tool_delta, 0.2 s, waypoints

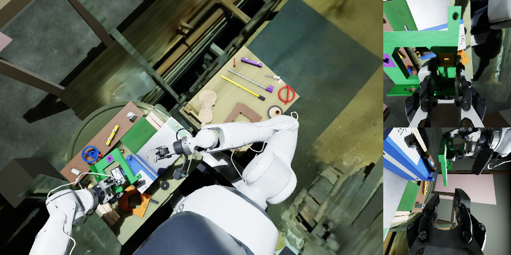R -163 807 -38, -93 22 -30, -23 -97 1, 34. L -301 843 -167, 35 93 9, 56 -13 -82, 43. Camera 1132, 0 99 10, 100 0 0

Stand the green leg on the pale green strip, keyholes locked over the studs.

R500500500500500500499 L532499500500500502457
